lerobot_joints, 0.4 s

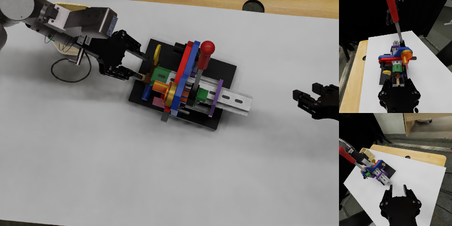R joints 55 82 -89 -110 87 18 7, 401 -232 171, 45 55 -70, 46 -82 -35, 39. L joints -52 31 74 -48 -33 -20 -72, 438 84 110, -19 -82 -54, -97 22 1, 33. Camera 149 -7 1087, 20 2 -98, 10 -99 0
{"right_j1.pos": 54.9, "right_j2.pos": 81.9, "right_j3.pos": -88.6, "right_j4.pos": -109.6, "right_j5.pos": 86.9, "right_j6.pos": 18.4, "right_j7.pos": 6.6, "right_grip.pos": 55, "left_j1.pos": -51.5, "left_j2.pos": 31.3, "left_j3.pos": 73.5, "left_j4.pos": -48.0, "left_j5.pos": -32.5, "left_j6.pos": -19.5, "left_j7.pos": -72.5, "left_grip.pos": 47}

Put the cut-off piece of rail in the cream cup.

{"right_j1.pos": 54.9, "right_j2.pos": 81.9, "right_j3.pos": -88.6, "right_j4.pos": -109.6, "right_j5.pos": 86.9, "right_j6.pos": 18.4, "right_j7.pos": 6.6, "right_grip.pos": 56, "left_j1.pos": -51.3, "left_j2.pos": 29.0, "left_j3.pos": 74.0, "left_j4.pos": -46.0, "left_j5.pos": -31.8, "left_j6.pos": -21.1, "left_j7.pos": -72.1, "left_grip.pos": 49}
